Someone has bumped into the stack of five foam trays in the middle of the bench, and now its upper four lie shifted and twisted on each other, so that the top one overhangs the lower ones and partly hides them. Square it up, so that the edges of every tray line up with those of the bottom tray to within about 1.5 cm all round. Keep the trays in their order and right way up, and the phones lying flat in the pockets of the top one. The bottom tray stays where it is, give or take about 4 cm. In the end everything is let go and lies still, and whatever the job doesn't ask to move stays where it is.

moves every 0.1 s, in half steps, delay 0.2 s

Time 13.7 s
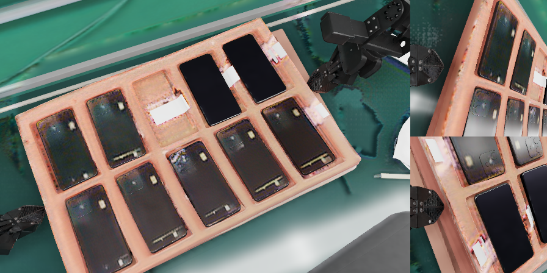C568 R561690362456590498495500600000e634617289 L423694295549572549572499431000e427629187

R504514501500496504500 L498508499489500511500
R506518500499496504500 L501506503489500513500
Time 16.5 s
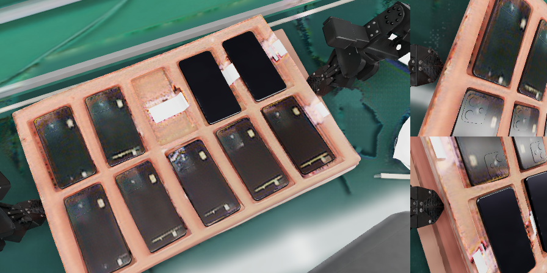C568 R560693362452587495490501600000e632620289 L426695298538583540572500431000e426628192

R474482501500494511500 L559484542507512492500
R467490491498492510500 L549490528507510492500
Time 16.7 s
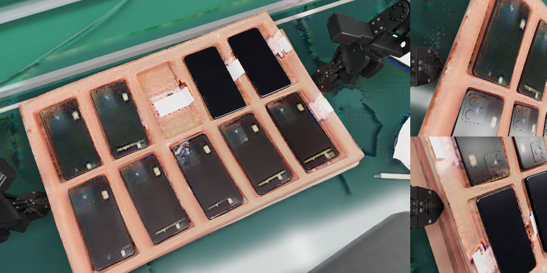C568 R563693364452588495492501600000e632619289 L428694302539583539571500430000e426629196

R478496491500494506500 L528500511504506495500
R491500496499498502500 L511502504501502498500
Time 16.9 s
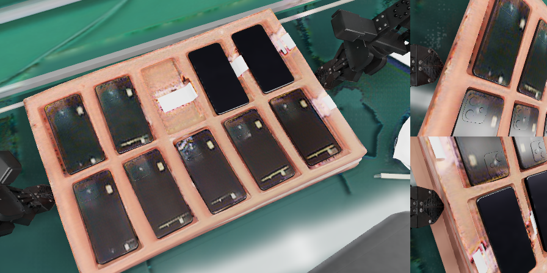C568 R564693365452588496493501600000e632619290 L429695304540583539570500429000e426630198

R491496496 L512496507
R501500503 L503502503
